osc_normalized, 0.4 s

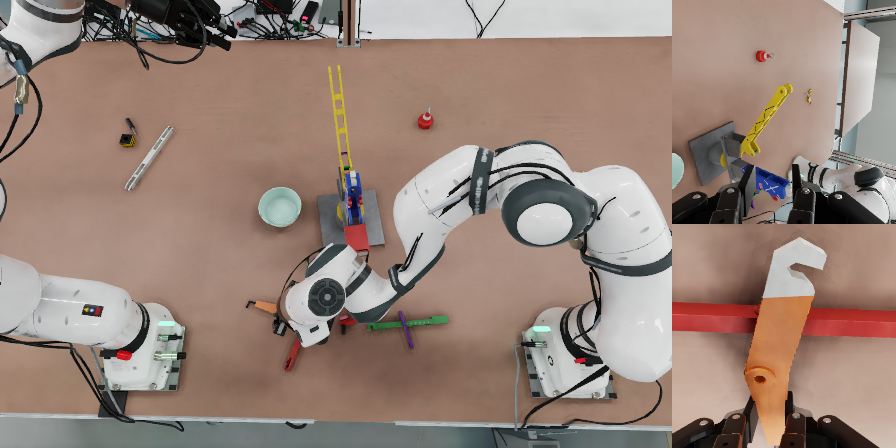R 59 185 17, 8 40 -91, -96 28 4, 26. L 522 251 462, -8 -82 -56, 1 -57 82, 34. Camera -124 9 1060, 38 3 -93, 2 -100 -3

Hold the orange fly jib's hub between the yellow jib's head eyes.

[0.038, 0.008, 0.247, -0.008, 0.010, -0.056, 0.99, 0.000, 0.000, 0.000, 0.000, 0.000, 0.000, 0.23]
